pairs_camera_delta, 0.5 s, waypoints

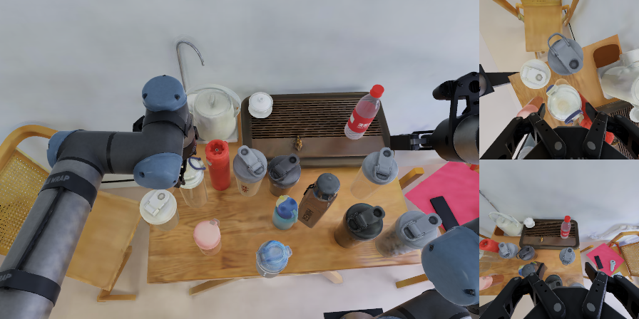R 354 -39 669, -2 -4 100, 100 -7 2, 88. L -137 23 864, -1 45 89, 27 -86 44, 87. Camera 997, 0 -45 -89

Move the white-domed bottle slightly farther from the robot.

L: position x=+0 y=+9 z=+17 rotation rx=-0.2 ry=-0.1 rz=-0.2 grip=+1
